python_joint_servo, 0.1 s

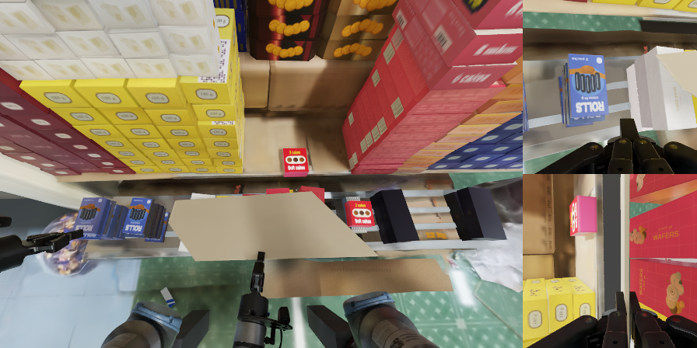R joints 13 -100 -144 -70 33 224, 295 -11 616, 90 -17 -40, -40 1 -91, 5. L joints -22 -86 -127 -73 59 77, 370 510 683, 38 -41 -83, -18 -91 37, 0. Camera 293 1 1294, 38 -3 -93, -3 -100 2
right.servo_j([0.231, -1.740, -2.513, -1.227, 0.584, 3.910])
right.gripper.move(0.005)
left.servo_j([-0.380, -1.494, -2.225, -1.272, 1.036, 1.352])
left.gripper.move(0.000)

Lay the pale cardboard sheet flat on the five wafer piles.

right.servo_j([0.236, -1.789, -2.523, -1.183, 0.575, 3.924])
right.gripper.move(0.000)
